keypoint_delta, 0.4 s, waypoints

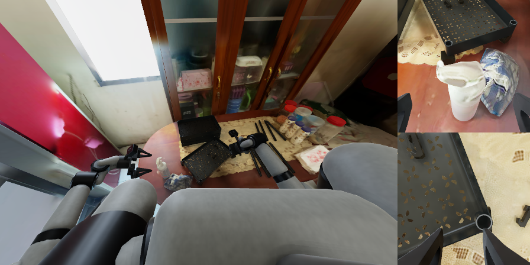R 216 590 416, -14 90 42, 94 -1 33, 34. L -255 518 288, 83 50 25, 29 0 -96, 89. Base. Camera 691, 0 72 70, 100 0 0

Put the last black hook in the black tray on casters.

R555510500521490534518490510 L500500500500500500500500500 B500500500
